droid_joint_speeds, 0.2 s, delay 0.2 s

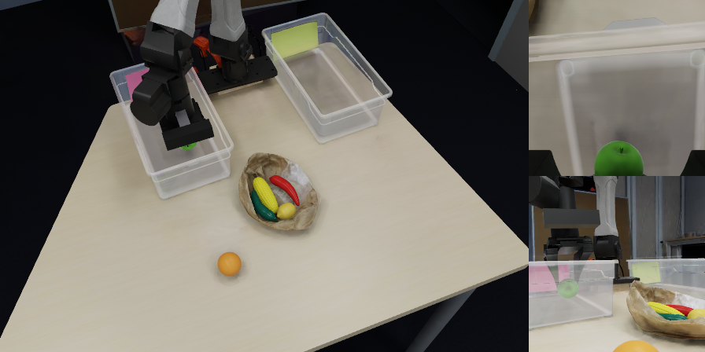R joints -45 90 50 -48 -6 -44, 150 -165 56, 11 5 -99, -2 -100 -6, 35. Camera 887 -258 880, -55 21 -81, 35 94 0

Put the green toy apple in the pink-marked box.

[0.00, 0.01, -0.02, 0.04, 0.00, -0.01, 1.00]
